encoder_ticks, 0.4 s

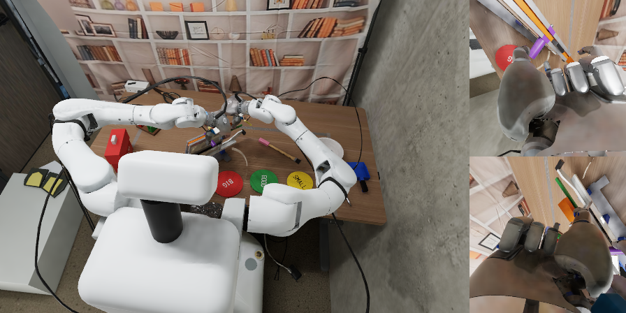R joints -9 -52 -48 -111 -36 20 38, 568 -32 236, 32 -5 -94, -70 -68 -20, 46, tips -67 -139 232, -65 -196 232, -31 -148 132, -10 -150 128, 9 -157 121. L joints -33 51 93 -138 30 15 -55, 446 17 248, 26 45 -85, 71 -69 -15, 44, tips -62 144 219, -63 201 220, -28 156 122, -8 158 118, 12 163 109. Camera -287 -155 1106, 61 7 -79, 11 -99 0
1946,1461,1506,788,1637,2271,2479,46,-67,-139,232,-65,-196,232,-31,-148,132,-10,-150,128,9,-157,121,1676,2628,3111,478,2385,2221,1425,44,-62,144,219,-63,201,220,-28,156,122,-8,158,118,12,163,109

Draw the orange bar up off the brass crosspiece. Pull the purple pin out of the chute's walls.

1934,1470,1491,822,1613,2287,2447,42,-67,-139,232,-65,-196,232,-31,-148,132,-10,-150,128,9,-157,121,1697,2652,3132,488,2410,2205,1452,40,-62,144,219,-63,201,220,-28,156,122,-8,158,118,12,163,109
